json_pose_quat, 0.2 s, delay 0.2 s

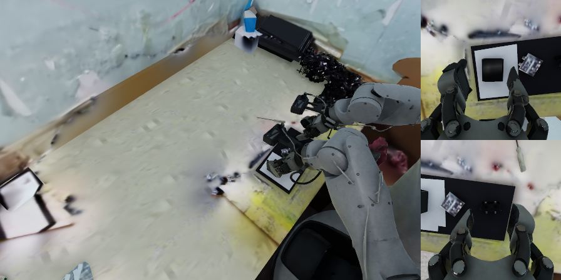R 326 -140 64, 48 9 -87, 17 -99 0, 59. L 320 29 69, 52 -4 -85, -8 -100 0, 61. Camera 221 476 754, 39 -43 -81, -75 -66 0
{"right": {"position": [0.326, -0.140, 0.064], "rotation": [0.024, -0.965, -0.081, -0.249], "gripper": 0.059}, "left": {"position": [0.320, 0.029, 0.069], "rotation": [0.012, 0.962, -0.038, 0.269], "gripper": 0.061}}

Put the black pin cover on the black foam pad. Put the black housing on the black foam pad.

{"right": {"position": [0.341, -0.167, 0.111], "rotation": [0.027, -0.946, -0.077, -0.315], "gripper": 0.061}, "left": {"position": [0.331, 0.053, 0.114], "rotation": [0.016, 0.943, -0.041, 0.329], "gripper": 0.062}}
